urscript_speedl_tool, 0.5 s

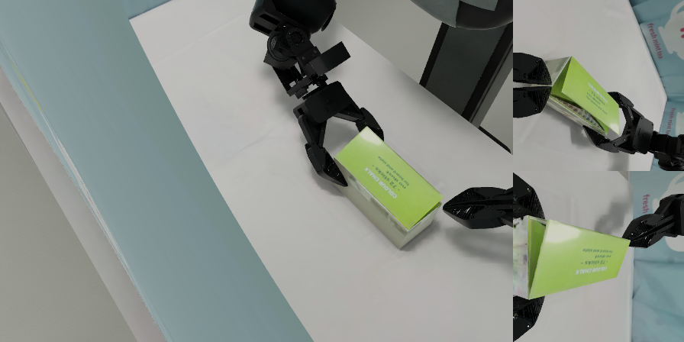R 186 857 518, 54 49 -69, -79 -1 -62, 79. L 304 804 421, -78 57 26, 32 -1 95, 0. Camera 894, 0 85 52, 100 0 0

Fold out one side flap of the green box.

speedl(in_tool([0.000, 0.000, 0.000, 0.00, 0.00, 0.00]), a=5) # right
rq_move(101) # right
speedl(in_tool([0.023, 0.008, 0.020, 0.00, 0.00, 0.00]), a=5) # left
rq_move(255) # left
